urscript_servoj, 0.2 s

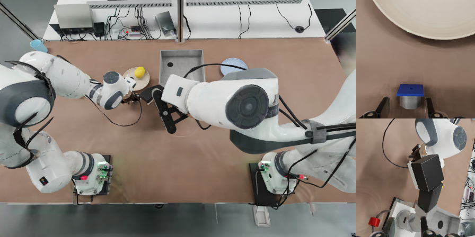R joints -55 17 137 -119 -50 127 -13, 210 49 456, 49 38 -78, 71 35 61, 32. L joints -51 15 21 -151 2 173 -44, 409 334 27, 14 4 -99, 20 -98 -1, 44. Camera -54 20 937, 35 1 -94, -1 -100 -1
servoj([-0.9539, 0.3054, 2.3882, -2.0838, -0.8646, 2.2097, -0.2278]) # right
rq_move(158) # right
servoj([-0.8858, 0.2620, 0.3731, -2.6360, 0.0350, 3.0131, -0.7618]) # left
rq_move(121) # left

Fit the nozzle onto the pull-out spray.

rq_move(157) # right
servoj([-0.8537, 0.2629, 0.3403, -2.6401, 0.0169, 3.0384, -0.7331]) # left
rq_move(122) # left
